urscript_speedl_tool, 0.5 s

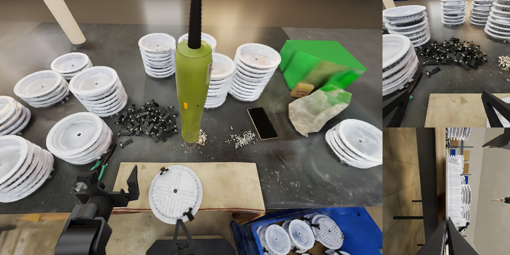R -22 520 -18, -20 0 98, 0 -100 0, 3. L -203 414 115, -2 35 94, 100 3 0, 99. Camera 534, 2 85 53, 100 -2 0

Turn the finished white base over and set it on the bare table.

speedl(in_tool([-0.039, 0.087, -0.026, -0.10, 0.00, 0.17]), a=5) # right
rq_move(255) # right
speedl(in_tool([0.000, 0.000, 0.000, 0.00, 0.00, 0.00]), a=5) # left
rq_move(3) # left
